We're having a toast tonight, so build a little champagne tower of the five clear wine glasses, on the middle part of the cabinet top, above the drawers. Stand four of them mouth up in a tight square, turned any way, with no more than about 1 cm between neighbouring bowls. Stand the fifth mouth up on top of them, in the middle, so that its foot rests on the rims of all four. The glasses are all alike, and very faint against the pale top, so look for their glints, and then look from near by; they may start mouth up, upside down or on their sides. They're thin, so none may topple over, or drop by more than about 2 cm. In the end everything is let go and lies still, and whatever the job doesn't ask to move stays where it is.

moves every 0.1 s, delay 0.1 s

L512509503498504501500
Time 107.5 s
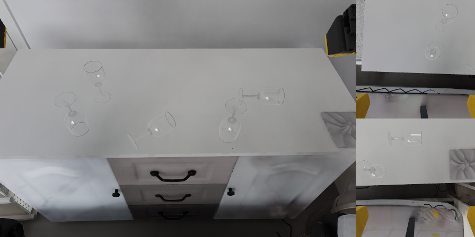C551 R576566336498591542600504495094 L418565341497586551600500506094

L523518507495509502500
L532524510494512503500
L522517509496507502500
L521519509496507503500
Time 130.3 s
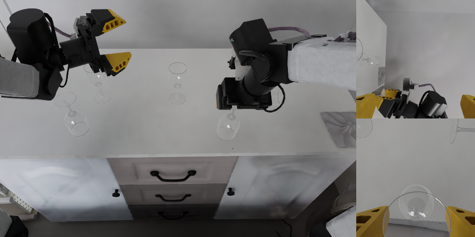C551 R534617354487591539599514501053 L478583381587502550500400504081

R481460518503500530500 L527498503
R479457519504500532500 L514500503
R478457519504500533500 L505502503
R479458517503499533500 L504503502
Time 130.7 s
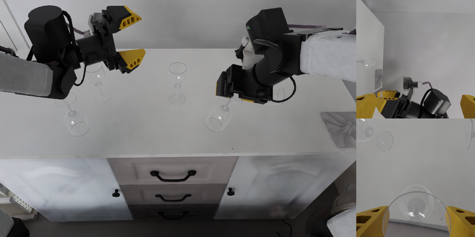C551 R532611358468586540593536498053 L482582381586502551500400503081

R479458516502499533500 L504503501
R479458516502499533500 L505503500
R479460516501498533500 L505503500
R480463515500498533500 L504503500
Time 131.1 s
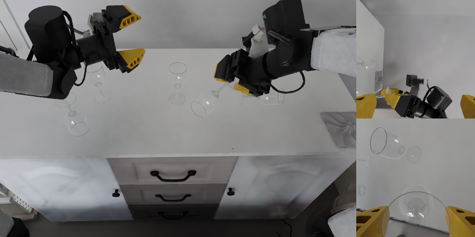C551 R528603363446572544579561497053 L483582381585502552500400503081

R481465513499498533500 L503503500
R482465511498498533500 L501503500
R484469507496497532500
R485476504494496531500
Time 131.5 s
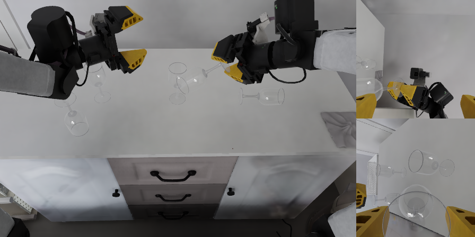C551 R525593370428550548557582500053 L483583381586502552500400504081

R486480502492496531500
R487481502491496531500
R492487497491496522500
R494490496490496520500
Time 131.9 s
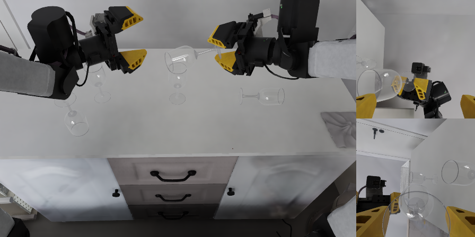C551 R522588374417529548532595499053 L483583381586502552500400503081

R495489499493497519500
R495488501493497519500
R497495498492497513500
R498496498492497511500
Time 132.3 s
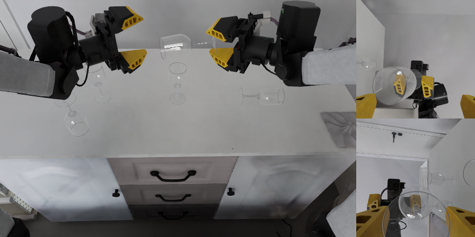C551 R521585375413515548516599497053 L483583381586502552500400503081

R498494499495497511500
R497492501496497511500
R496494501495497511500
R496495500495497511500
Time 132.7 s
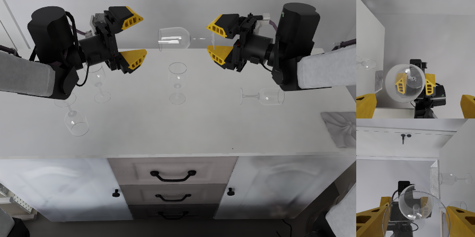C551 R521582377412506548505600497053 L483583381586502552500400503081

R497497499496497508500
R499500497495497505500
R499500497497496502500
R499498496499496501500
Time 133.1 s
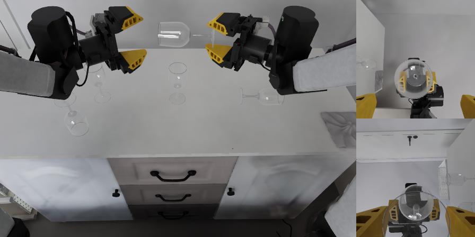C551 R521582378412502548498600493053 L483583381586502552500400503081

R499497497500497501500
R499497497501497500500
R499497498
R499497499
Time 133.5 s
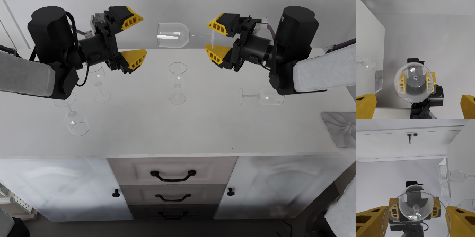C551 R521582377411502546498600492053 L483583381586502552500400503081

R500497500
R500497501
R500497501
R500497501
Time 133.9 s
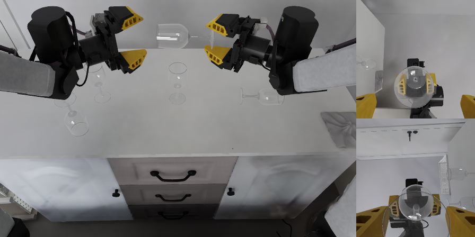C551 R520582377411502545498600492053 L483583381586502552500400503081

R500497501
R500497502
R500497502
R500497502
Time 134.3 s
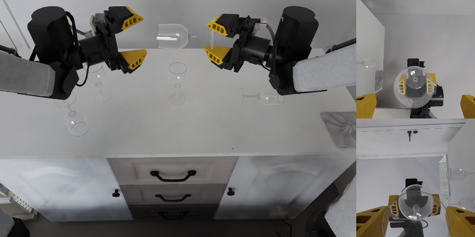C551 R520582377411502545498600493053 L483583381586502552500400503081

R500498501
hold
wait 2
L512502504
L524504507499502501500
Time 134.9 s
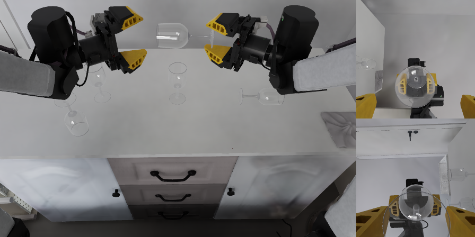C551 R520582377411501545498600493053 L484583381586502551500400504081

L532503507
L529498506
L523495505
L512495506
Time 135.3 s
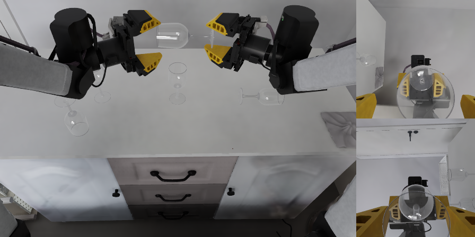C551 R520582377411501545498600493053 L495585382588504548501400505081

L510496506501498500495
L509496506501498500495
L511496504501499500490
L511496503501499500493
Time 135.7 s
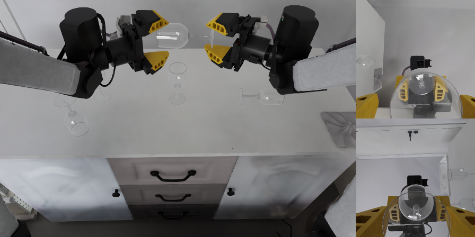C551 R520582377411501545498600493053 L498585382587504549501400505073

L509496504
L509496504
L509496504
L507496503
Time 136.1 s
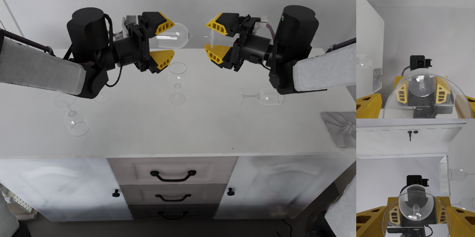C551 R520582377411501545498600493053 L501585382587504549502400505070

L504496503
L502496504
L501496504
L501496503
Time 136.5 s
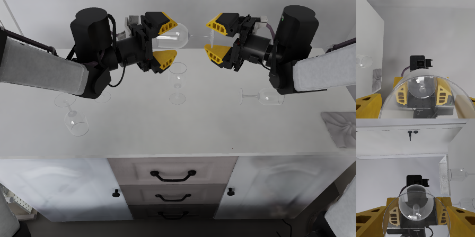C551 R520582377411501545498600493053 L502585383587504549502400505070

L501497502
L501498501
hold
hold
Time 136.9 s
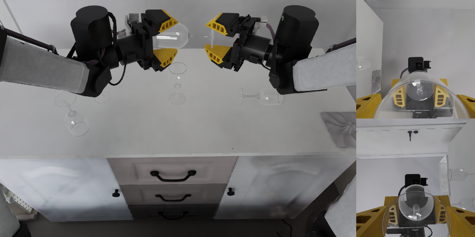C551 R520582377411501545498600493053 L502584383587503550501400504070

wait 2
L500500500500500500495
L500500500500500500495
L500500500500500500490
L500500500500500500490
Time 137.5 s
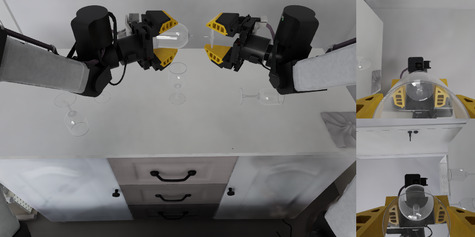C551 R520582377411501545498600493053 L502584383587503550501400504062

L500500500500500500490
L500501499500500500490
L500502499500500500490
L500502499499500500495
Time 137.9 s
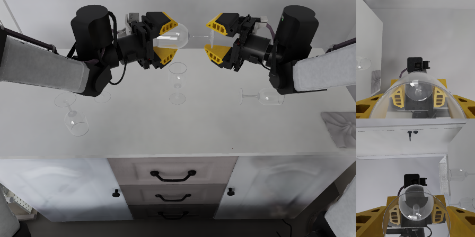C551 R520582377411502545498600493053 L502584383587503550501400504057

L500502499499500500495
R500499500500500500527 L500502499500500500495
R500499500500500501527 L500502499500500500505
R500500500500500500515
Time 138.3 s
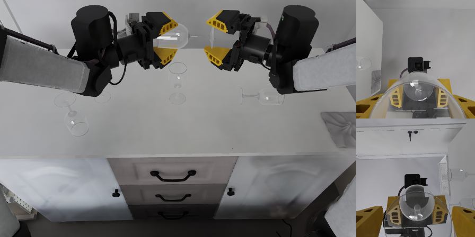C551 R520581377411501545498600494079 L503585383587503550502400504057

hold
hold
hold
R515502500 L492500499500500501500
R530503500498500500500 L484501499500500502500
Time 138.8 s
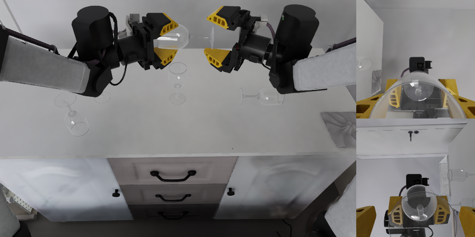C551 R521581377411501545498600494079 L503585383587503550502400504057

R534503499 L483500498501501503500
R533507498493501498500 L477501497503502509500
R528512496488502496500 L473500496505504515500
R526511497487503494500 L471495494510506519500
